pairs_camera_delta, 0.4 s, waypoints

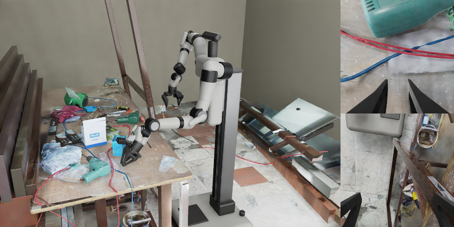R 16 -57 2152, 1 94 35, -88 17 -44, 89. L -239 252 1618, -62 79 -1, -42 -31 85, 25. Camera 820, 0 -94 -34

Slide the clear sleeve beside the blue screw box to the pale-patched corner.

R: position x=-1 y=+1 z=+0 rotation rx=+0.0 ry=+0.2 rz=+0.0 | L: position x=-45 y=-11 z=+1 rotation rx=-0.9 ry=+5.5 rz=+3.4 grip=+1
